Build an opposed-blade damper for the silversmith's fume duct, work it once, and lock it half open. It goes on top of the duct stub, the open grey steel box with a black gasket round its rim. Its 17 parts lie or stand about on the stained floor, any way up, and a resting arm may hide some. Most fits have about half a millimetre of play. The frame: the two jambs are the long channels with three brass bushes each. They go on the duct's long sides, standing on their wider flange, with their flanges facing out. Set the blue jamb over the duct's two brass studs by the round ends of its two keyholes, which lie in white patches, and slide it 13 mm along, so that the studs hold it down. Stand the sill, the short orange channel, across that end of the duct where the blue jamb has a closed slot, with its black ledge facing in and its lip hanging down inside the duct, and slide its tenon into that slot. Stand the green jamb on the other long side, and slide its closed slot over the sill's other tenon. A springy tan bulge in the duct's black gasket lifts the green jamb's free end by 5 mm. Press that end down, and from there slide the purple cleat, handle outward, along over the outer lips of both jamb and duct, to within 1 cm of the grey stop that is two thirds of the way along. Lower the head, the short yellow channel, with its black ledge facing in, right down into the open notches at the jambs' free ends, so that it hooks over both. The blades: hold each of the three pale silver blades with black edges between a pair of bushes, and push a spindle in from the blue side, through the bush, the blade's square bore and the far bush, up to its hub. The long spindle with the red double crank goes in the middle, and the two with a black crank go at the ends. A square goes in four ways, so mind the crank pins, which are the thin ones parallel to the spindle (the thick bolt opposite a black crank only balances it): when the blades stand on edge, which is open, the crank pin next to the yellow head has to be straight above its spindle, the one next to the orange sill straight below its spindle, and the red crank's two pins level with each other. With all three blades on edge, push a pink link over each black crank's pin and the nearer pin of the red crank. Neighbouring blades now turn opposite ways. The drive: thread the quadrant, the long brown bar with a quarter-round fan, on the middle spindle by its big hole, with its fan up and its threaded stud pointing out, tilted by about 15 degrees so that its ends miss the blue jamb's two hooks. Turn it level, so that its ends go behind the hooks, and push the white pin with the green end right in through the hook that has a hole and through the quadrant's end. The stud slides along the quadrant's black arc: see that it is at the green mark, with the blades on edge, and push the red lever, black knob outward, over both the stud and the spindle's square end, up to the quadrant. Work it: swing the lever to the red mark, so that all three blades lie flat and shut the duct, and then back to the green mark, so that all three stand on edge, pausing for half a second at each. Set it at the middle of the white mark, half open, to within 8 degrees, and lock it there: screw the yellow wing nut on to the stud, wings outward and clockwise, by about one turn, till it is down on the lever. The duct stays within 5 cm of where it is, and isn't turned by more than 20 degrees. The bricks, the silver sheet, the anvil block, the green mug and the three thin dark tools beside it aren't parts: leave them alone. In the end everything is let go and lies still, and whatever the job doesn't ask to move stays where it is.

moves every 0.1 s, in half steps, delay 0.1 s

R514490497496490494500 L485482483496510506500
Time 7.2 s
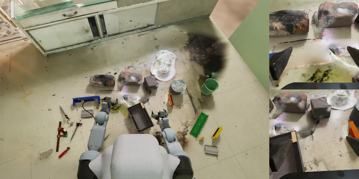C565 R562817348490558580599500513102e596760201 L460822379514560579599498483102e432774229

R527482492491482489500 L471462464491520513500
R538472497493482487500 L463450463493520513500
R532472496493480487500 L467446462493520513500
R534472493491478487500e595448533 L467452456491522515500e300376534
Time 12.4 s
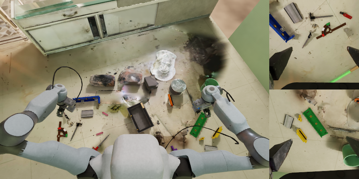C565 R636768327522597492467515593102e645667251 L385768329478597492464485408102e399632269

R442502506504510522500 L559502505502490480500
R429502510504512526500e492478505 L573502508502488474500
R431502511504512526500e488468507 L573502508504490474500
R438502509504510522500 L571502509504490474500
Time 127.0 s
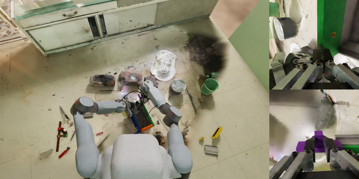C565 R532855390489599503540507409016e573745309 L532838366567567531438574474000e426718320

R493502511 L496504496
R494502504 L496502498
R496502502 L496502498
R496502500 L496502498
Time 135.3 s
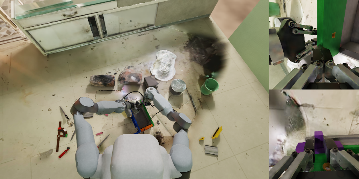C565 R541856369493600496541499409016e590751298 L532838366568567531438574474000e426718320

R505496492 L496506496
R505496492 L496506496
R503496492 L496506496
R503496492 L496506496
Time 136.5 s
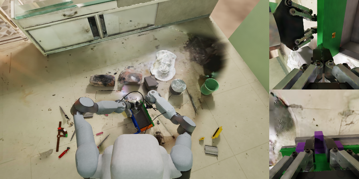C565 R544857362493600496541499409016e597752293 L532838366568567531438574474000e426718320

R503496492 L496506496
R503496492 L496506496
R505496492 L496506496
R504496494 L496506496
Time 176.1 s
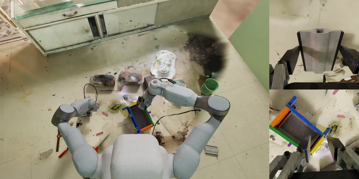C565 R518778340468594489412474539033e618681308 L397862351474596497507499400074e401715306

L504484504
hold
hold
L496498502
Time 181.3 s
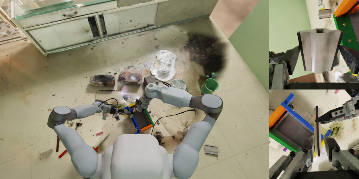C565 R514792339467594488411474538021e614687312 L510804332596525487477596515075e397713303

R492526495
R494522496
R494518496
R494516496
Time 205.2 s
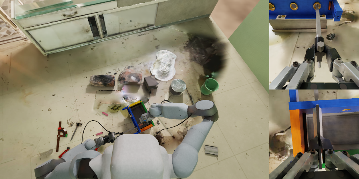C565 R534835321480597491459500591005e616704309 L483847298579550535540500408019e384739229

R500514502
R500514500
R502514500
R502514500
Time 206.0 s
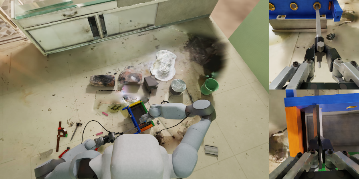C565 R534840321480598491459500591005e614706310 L483847298579550535540500408019e384739229

R500506500
hold
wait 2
R500500500498502502508
R502500500
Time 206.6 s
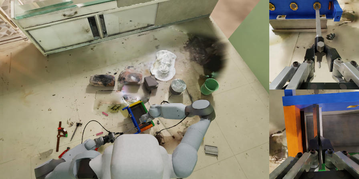C565 R534841321479597491459500591005e614706310 L483847298579550535540500408019e384739229

hold
hold
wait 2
L506498504
L513498507
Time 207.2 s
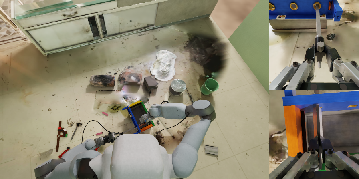C565 R534841321479597491460500592005e614706310 L483847298579551535540500408019e385739229

L519496509
L521496506
L521496506
L521496506
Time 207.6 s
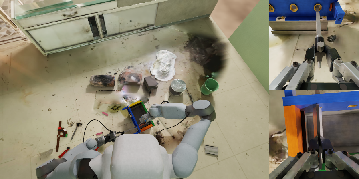C565 R534841321479597491460500592005e614706310 L487847300579551535540500408019e386741229

L521496508
L521496508
L521496508
L521496508
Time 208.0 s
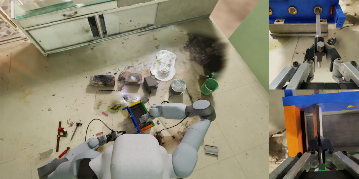C565 R534841321479597491460500592005e614706310 L490847301579551535540500408019e387743230

L521498508
L521498508
Re494490506 L519498509
Re494490506 L519498509
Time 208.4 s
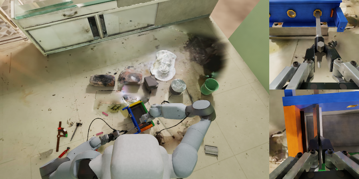C565 R534841321478597491461500592005e614706310 L494846303579551535540500408019e389745230

L519498509
L523496510
L521496510
L521496510502500500490
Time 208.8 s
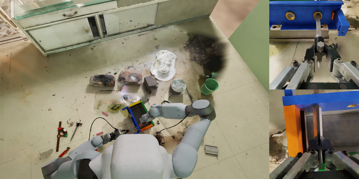C565 R534841321479597491460500592005e613705311 L497847304579551535540500408019e390747231

L519496509
L519496509
L521496508
L521496510
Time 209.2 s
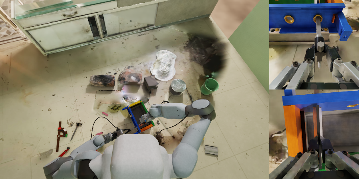C565 R534841321479597491460500592005e613705311 L501847306579551535540501408019e392749232

L521498510e505508514
L521498510e505508514
L519498509
L519498509
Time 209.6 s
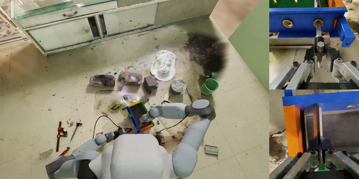C565 R534841321479597491460500592005e613705311 L505847308579551535540501408019e393751233

Re494490506 L519498509
Re494490506 L519500509
L519500509
L519500509
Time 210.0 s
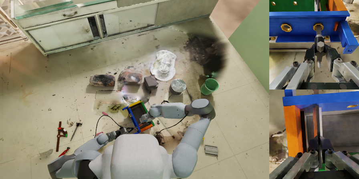C565 R534841321479597491460500592005e612704311 L508847309579550535540501408019e395753234

L517500509
L517498509
L517498509
L519498509
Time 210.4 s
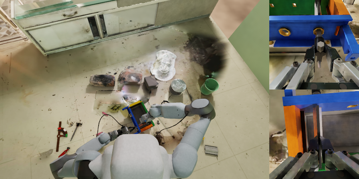C565 R534841321479597491460500592005e612704311 L512847311579551535540501408019e397755235

L519496509
L519496509
L517494509
L517494509
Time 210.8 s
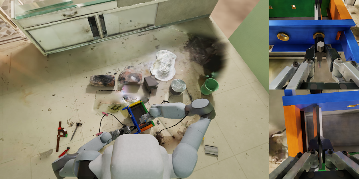C565 R534841321479597491460500592005e612704312 L515847312579551535540501408019e399757236

L515494509
L515492507
L513492507
L510492505
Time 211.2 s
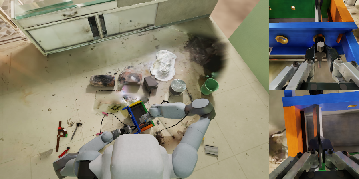C565 R534841321479597491460500592005e612704312 L516847313578551535540501408019e400757236

L510492505
L500500500500500500490
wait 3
R500500500500500500520 L500500500500500500517
R500500500500500500520 L500500500500500500517
R500500502500500500516 L500500500500500500514
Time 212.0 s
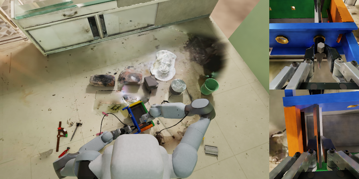C565 R534841321479597490460500592021e612704312 L516847313578551535540501408031e400757236

hold
hold
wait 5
R502492500 L496496496
R504486502 L490492495
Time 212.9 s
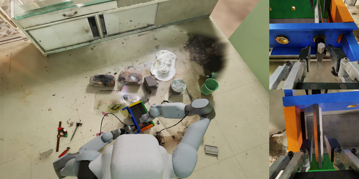C565 R534841321479597490460500592025e613703311 L516846313579551535540501408035e399757236

R508470503 L473484488
R510458503 L461478485
R507448508502508504500 L456466481
R501444508503516510500 L456456479
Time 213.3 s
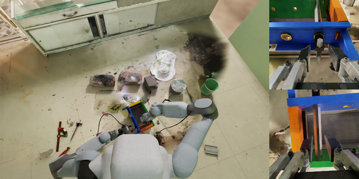C565 R535833322478597491462500592025e617699309 L510842310578551535540500409035e394751234

R493448513503524516500 L449460490498496502500
R487452515503530518500 L444470500494492504500
R487454515506534520500 L436490505492490507500
R485454511506534520500 L432502505493490509500
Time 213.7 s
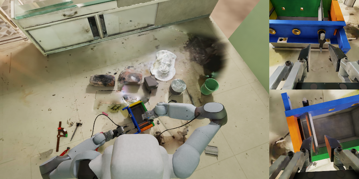C565 R534823326465594500482493598025e626697300 L499836309576554537545498411035e386742233

R487456509504532520500e538494453 L428512504493490509500e471458508
R485456511504532520500e535492455 L428512506493490509500e473460510
R489456513503532518500 L430516505493490509500
R487456511504532520500 L430516505491488509500
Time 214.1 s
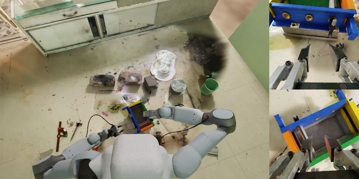C565 R531815329454588512507490599025e634697290 L485838311570560539552496415035e381735233

R485454511506532520500 L426518506491488509500
R487456509504532520500 L424516506493490509500
R485454509504532520500 L424516506493490511500
R487456513506534520500 L426516506493490511500
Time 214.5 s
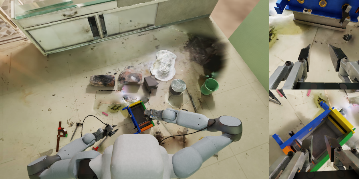C565 R528805333447581527532489594025e639698281 L471841312563566541559494419035e378729234

R485454509504532520500 L428516508493490509500
R487456507504532520500 L424516506491488509500e485466515
R487454511506532520500 L424516506491488509500e485466515
R487456509504532520500 L426516506493490509500
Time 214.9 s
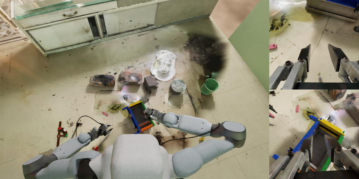C565 R526796336445572543555492583025e642699275 L457844314556572542566493425035e376723235

R485454511504532520500 L426516506493490509500
R487456511504532520500 L424516506491490509500
R487456509504532520500 L424516504491490509500
R487456509504532520500 L424516506491490509500
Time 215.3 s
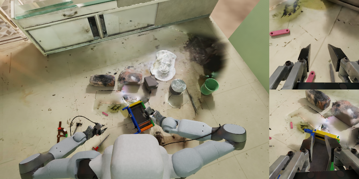C565 R524787340448563558574499567025e642702273 L443847315549577542572492431035e374718236

R483454507504530520500 L424516504491490511500
R483456507504530520500 L426514508493488511500
R488474503501518512500 L426512508493488509500
R492492495 L424514506493490509500
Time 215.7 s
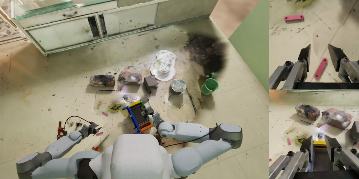C565 R521780342453555569585507552025e641705275 L430850316541582541578492438035e373716237

L422514506493490509500
L424514508491488509500
L424512508491488509500e495488514
L425510510493490509500e497488514
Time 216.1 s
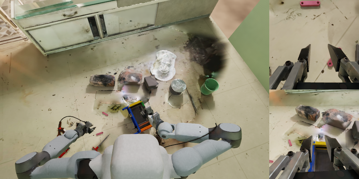C565 R521779342453555569585508552025e641706275 L415853318533586539583493445035e372714238

L422514508493490509500
L424514506491488509500
L424514506491488509500
L429512510493490509500
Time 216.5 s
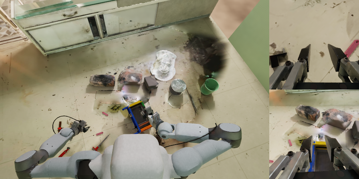C565 R521779342453555569585508552025e641706275 L401856319525590535587495452035e372714240

L431512509492490507500
L435510509494490506500
L438510509494490506500
L446510506494490506500
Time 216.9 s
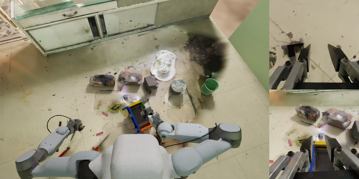C565 R521779342453555569585508552025e641706275 L388858320519593532591497458035e373715241

L452508508494492504500
L456506505494494504500
L460504505496494504500
L468504504498494504500
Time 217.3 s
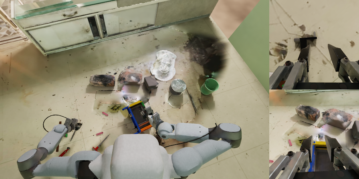C565 R521779342453555569585508552025e641706275 L379860321514594530593498462035e373717241

L482504501
L484504503498498502500
L480502504498498502500
L484502503
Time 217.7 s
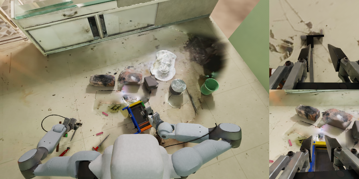C565 R521779342453555569585508552025e641706275 L376860321512595529593499464035e374718242

L486502499498498500500
L488504499496498500500e499498510
L488502501
L486500501498498502500
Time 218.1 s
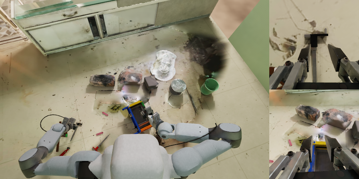C565 R521779342453555569585508552025e641706275 L374861322511595528594499465035e374719243

L480500500
L484500499
L492500499
hold
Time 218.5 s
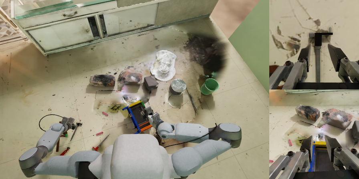C565 R521779342453555569585508552025e641706275 L372861322510595528594500467035e374719243

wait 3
L500506502
L500512502500498502500
L502516504
L502516502
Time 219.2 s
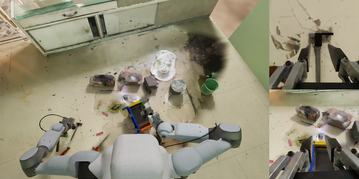C565 R521779342453555569585508552025e641706275 L372863322510595528594500467035e374720244

L498512502
L498512502
L500514504
L502514504
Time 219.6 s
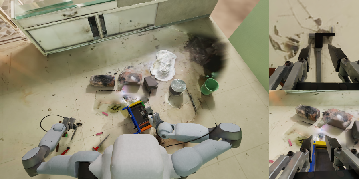C565 R521779342453555569585508552025e641706275 L372866322509596528594500467035e375723244

L500512504
L498512504
L500514504
L500514504
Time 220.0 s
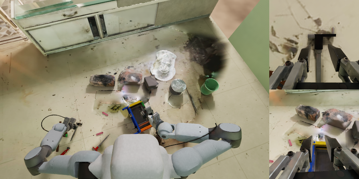C565 R521779342453555569585508552025e641706275 L372868323509596528594500467035e376726245

L500510504
L500510504
L500512506
L502510504
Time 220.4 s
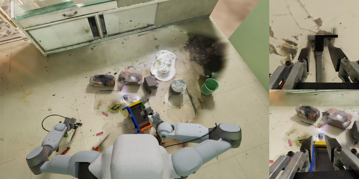C565 R521779342453555569585508552025e641706275 L372871323509596528594500467035e378728246

L500510504
L500510504
L502512506
L500512506
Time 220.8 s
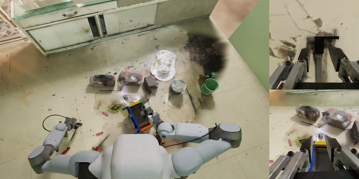C565 R521779342453555569585508552025e641706275 L373873324509596528594500467035e379730246

L500508504
hold
hold
hold
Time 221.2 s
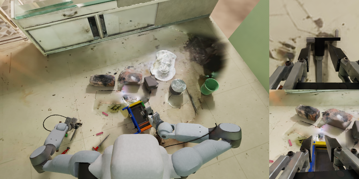C565 R521779342453555569585508552025e641706275 L373874324509596528594500467035e379732247

hold
L500500500498500500473
L500500500498500500473
L500500500500500500481
L500500498500500500489
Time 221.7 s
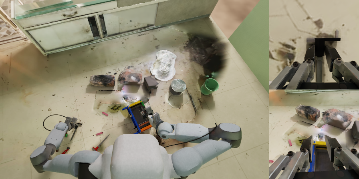C565 R521779342453555569585508552025e641706275 L373874325509596528594500467019e379732247

L500500498500500500489
L498500498500500500489
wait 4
L500490498
L500480500
L498458506
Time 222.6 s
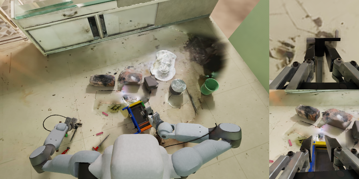C565 R521779342453555569585508552025e641706275 L373873323510596527594500467019e378729246

L501444508
L501434508
L507434508
L507458508
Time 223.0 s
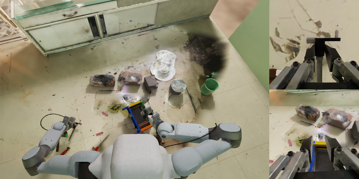C565 R521779342453555569585508552025e641706275 L372861324509596527595500468019e375722245

L506484506
L506498502
L500498504
L498498504
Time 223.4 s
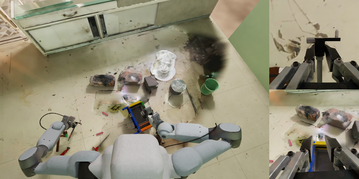C565 R521779342453555569585508552025e641706275 L373859324510596527594500467019e374718244

L498498504
L498498504
L498498504
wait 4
L543504515503500492490e504510500
L660508550516504469490e514538501
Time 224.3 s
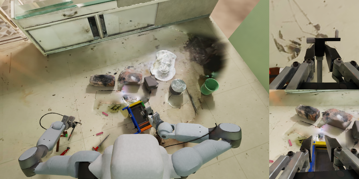C565 R521779342453555569585508552025e641706275 L374859325510595528595499467019e375721244

L818492594533506435490e530576502
L746488563524506450490e524558502
L786440572529504440490e534570503
L865360606545498412490e554594504
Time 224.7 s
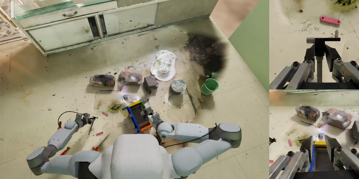C565 R521779342453555569585508552025e641706275 L422855341542578546589474463019e380732245

L806382571533502429490e546580504
L761336556531498431490e550572504
L757260574540486415490e567582505
L716308539529496434490e556568504
